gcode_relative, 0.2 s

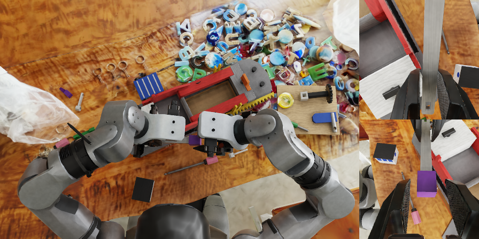R 229 -37 180, -2 72 -69, 100 -2 -5, 35. L 231 44 150, -6 -34 -94, -100 3 5, 14. Camera 117 -2 846, 23 1 -97, 4 -100 0

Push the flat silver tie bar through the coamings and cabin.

T1 G91 G1 X-0.2 Y-8.5 Z7.9 A0.0 B0.0 C0.0 S35.8
T2 G91 G1 X0.0 Y0.0 Z0.0 A0.0 B0.0 C0.0 S0.0
